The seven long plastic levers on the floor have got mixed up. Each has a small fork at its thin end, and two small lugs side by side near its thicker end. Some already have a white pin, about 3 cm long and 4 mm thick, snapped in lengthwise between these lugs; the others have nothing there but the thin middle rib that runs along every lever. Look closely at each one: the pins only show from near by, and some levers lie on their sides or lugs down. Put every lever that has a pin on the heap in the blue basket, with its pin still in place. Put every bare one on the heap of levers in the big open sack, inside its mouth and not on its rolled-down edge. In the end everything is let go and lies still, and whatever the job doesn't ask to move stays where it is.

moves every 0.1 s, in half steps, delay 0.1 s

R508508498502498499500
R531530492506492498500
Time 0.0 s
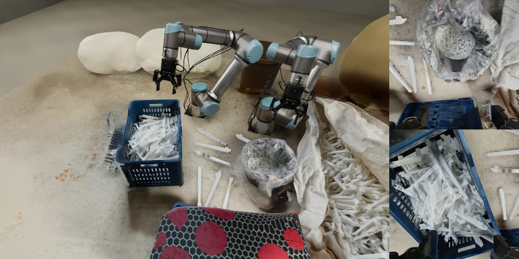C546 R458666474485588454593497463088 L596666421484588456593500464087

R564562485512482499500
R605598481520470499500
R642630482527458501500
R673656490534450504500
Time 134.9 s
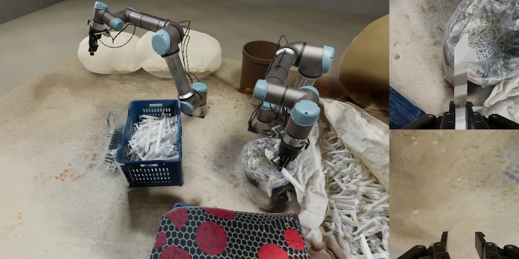C546 R318671595454587484548510413042 L587686375505600499590496544017

hold
hold
L503502495
L515508479499506498490
L533518458499512498490
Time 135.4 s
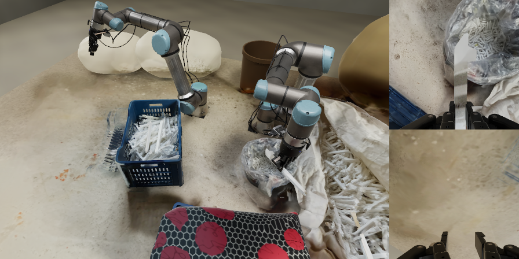C546 R318671595454587484548510413042 L587685375505600499590496543017

L557530432501518496490
L583544404501526496490
L612558382500532494490
L640572364500538494490
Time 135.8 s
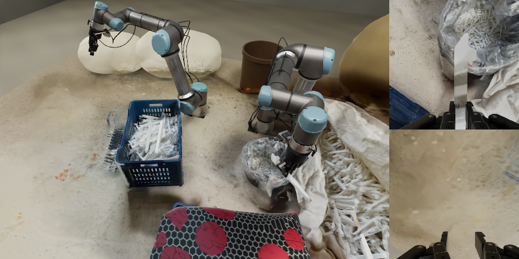C546 R318671595454587484548510413042 L595689366506600498593495536017

L667584355500544494490
L693596353500548492490
L655578388500538494490
L670584392502538493490
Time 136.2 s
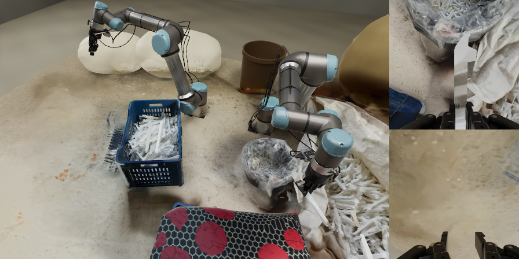C546 R318671595454587484548510413042 L615699349508600497598492518017

L686592398504540493490
L711602398504542491490
L670584423504534493490
L680588430504534493490
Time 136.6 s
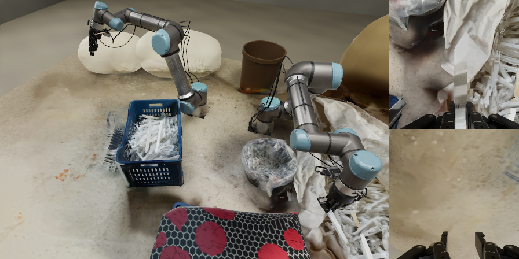C546 R318671595454587484548510413042 L633708338510599497599490504017

L681590441504534493490
L687592447504534493490
L681590455504532493490
L657578468505526495490
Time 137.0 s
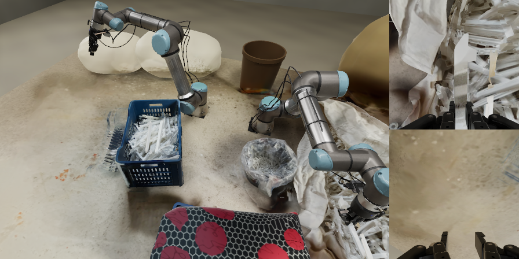C546 R318671595454587484548510413042 L655718330513599496599487490017

L618562478505520495490
L578542488503512497490
L546526492501508498490
L524514496
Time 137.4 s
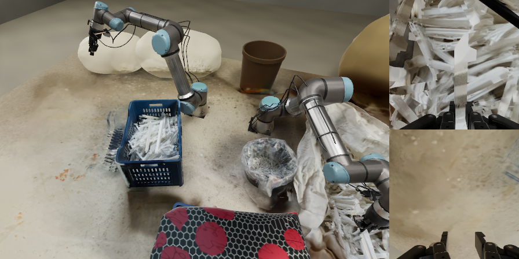C546 R318671595454587484548510413042 L670726327514599497597485480017

L512508497
L506506498
L502504499
L500504500
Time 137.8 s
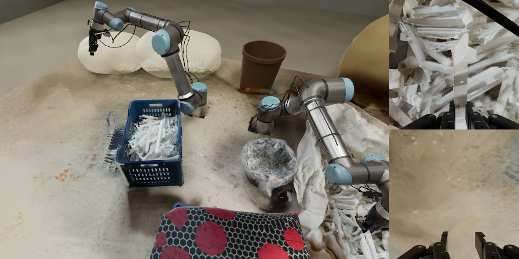C546 R318671595454587484548510413042 L673727327515599496597485479017

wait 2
L498514501
L498526501
L498536501
L498536501
L498532501
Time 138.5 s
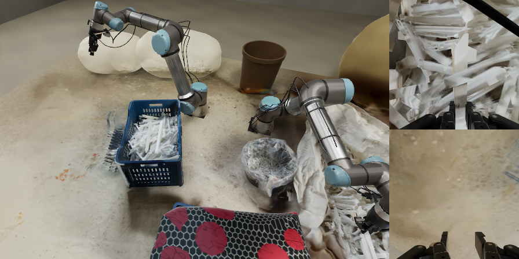C546 R318671595454587484548510413042 L673729327515599497597485479017

L498528501
L498524501
L498522501
L499522502
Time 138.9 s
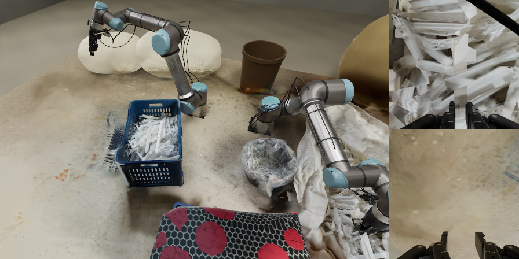C546 R318671595454587484548510413042 L673733327515599496597485479017

L499522502
L499518502502500501514
L500512500502500499513
L500508500500500500513
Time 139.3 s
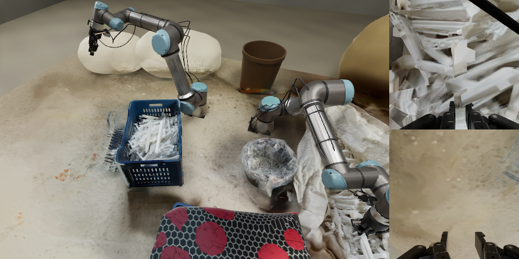C546 R318671595454587484548510413042 L673735327515599496597485479017

L500508500500500500513
L498504501500500500507
hold
hold
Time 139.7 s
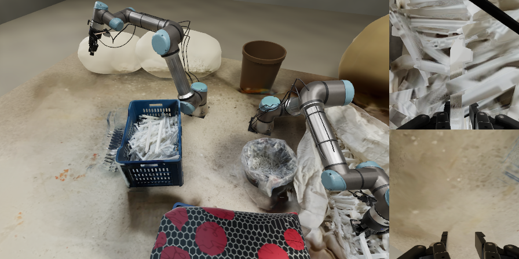C546 R318671595454587484548510413042 L673736327515599497597485479030

hold
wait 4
L502486499
L502476499
L502476499
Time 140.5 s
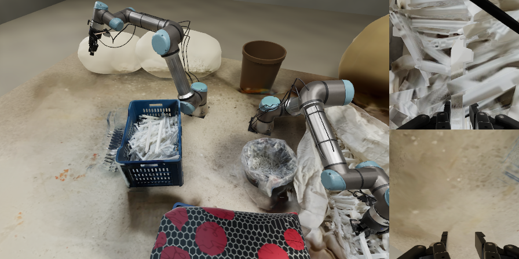C546 R318671595454587484548510413042 L673736327515599497597485479030

L501468498500500500511
L502462499500500500511
L502458499500500500511
L502454499500500500511
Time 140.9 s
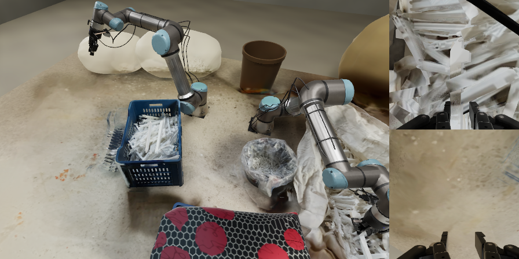C546 R318671595454587484548510413042 L673732327515599497597485479035

L502464499
L501476498
L501486498
L501492498
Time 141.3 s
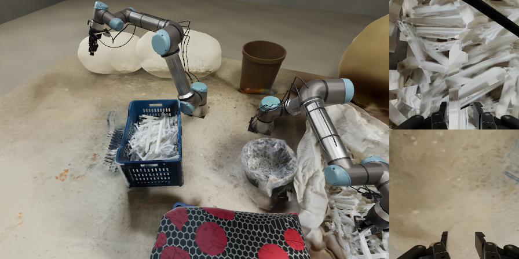C546 R318671595454587484548510413042 L673728327515599497597485479041

L501496498
hold
hold
L489476505
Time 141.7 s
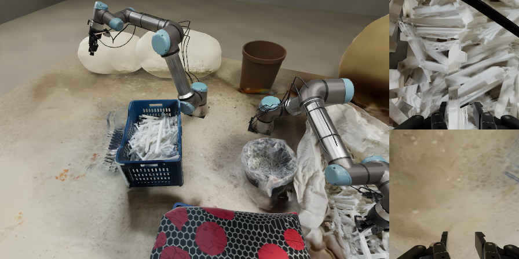C546 R318671595454587484548510413042 L673727327515599497597485479041

L459418517
L421342539
L389276564
L403308558
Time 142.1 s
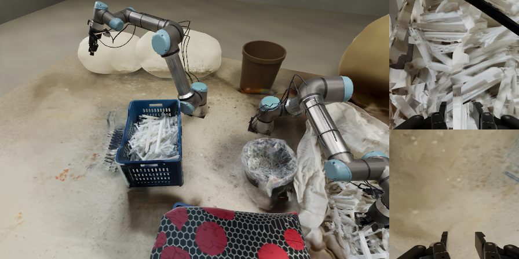C546 R318671595454587484548510413042 L669719329515599497597485479041

L403302571
L422340566
L443384550
L463426534
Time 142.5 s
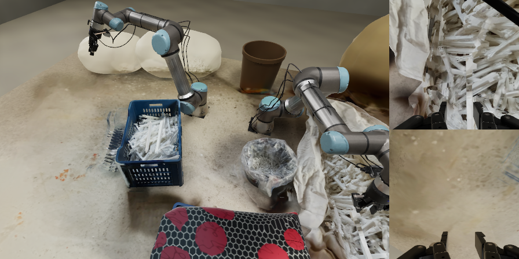C546 R318671595454587484548510413042 L657695336515599497597485479041

L480460520
L490480509
L495490503
L496496501
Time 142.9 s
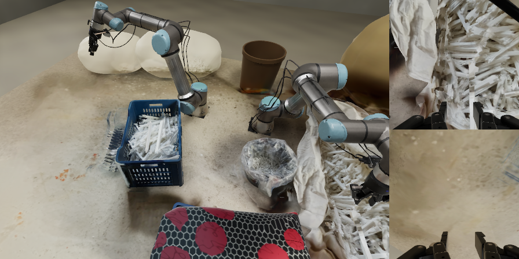C546 R318671595454587484548510413042 L654688340515599497597485479041

hold
hold
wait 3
R490500437500490500500
R474500296500470500500
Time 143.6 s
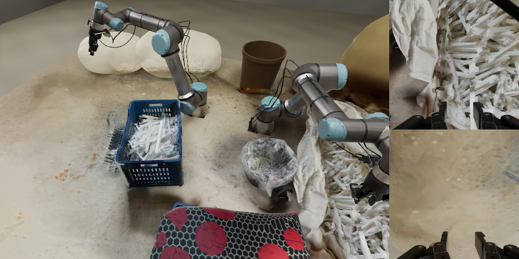C546 R318671595454587484548510413042 L653688340515599497597485479041

R475500300500470500500
R477500188500452500500
R487498251500462500500
R498498246500462500500
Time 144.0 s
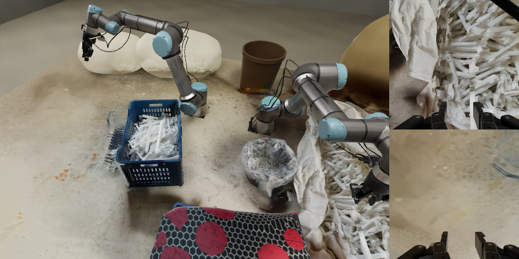C546 R315671571456587479559510419042 L653688339515599497597485479041

R503498321500474500500
R504498381500482500500
R503498433500490500500
R502498467
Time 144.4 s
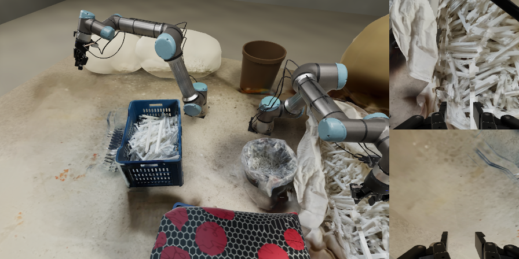C546 R314671547459587473568510427042 L653688340515599497597485479041

R502498483
R500498492
hold
hold
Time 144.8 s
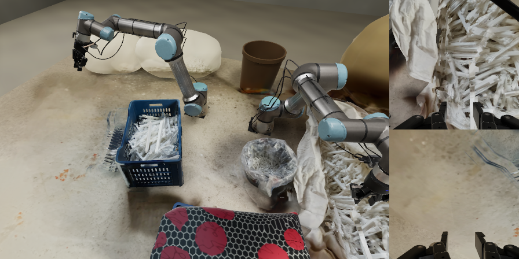C546 R315671544460587473569510429042 L653688340515599497597485479041

hold
hold
hold
hold
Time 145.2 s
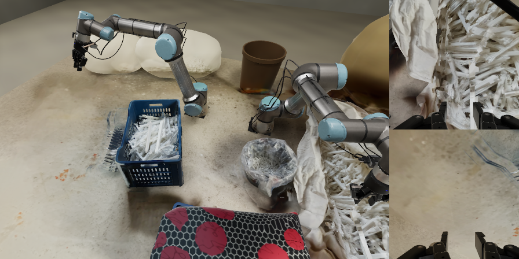C546 R315670544459587473569510429042 L653688340515599497597485479041

hold
hold
hold
hold
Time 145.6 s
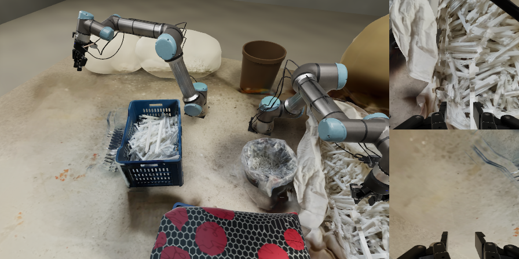C546 R315670544459587473569510429042 L653688340515599497597485479041

hold
hold
hold
hold
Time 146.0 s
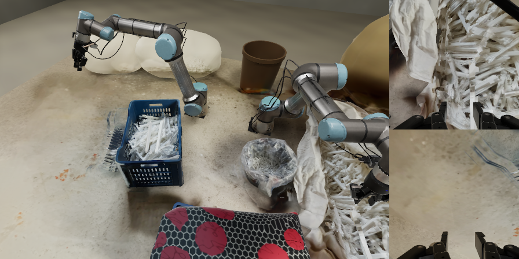C546 R315670544459587473569510429042 L653688340515599497597485479041

done
